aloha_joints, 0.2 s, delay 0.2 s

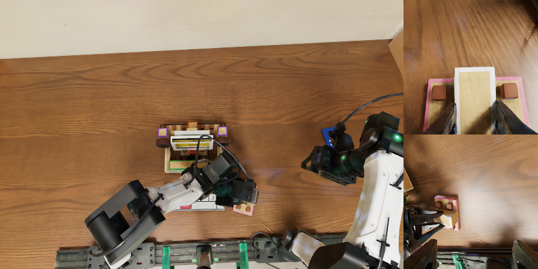R joints -30 78 73 -88 -20 -11, 203 -305 202, 12 31 -94, -32 -89 -34, 59. L joints -55 108 54 -2 35 43, 159 -134 41, -21 -69 -69, -95 30 0, 31. Camera 48 -5 911, 35 0 -94, -4 -100 -1
[-0.968, 1.887, 0.934, -0.038, 0.618, 0.747, 0.34, -0.524, 1.361, 1.269, -1.531, -0.343, -0.196, 0.63]

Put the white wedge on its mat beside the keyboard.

[-0.962, 1.887, 0.935, -0.050, 0.603, 0.742, 0.49, -0.524, 1.361, 1.269, -1.531, -0.343, -0.196, 0.65]
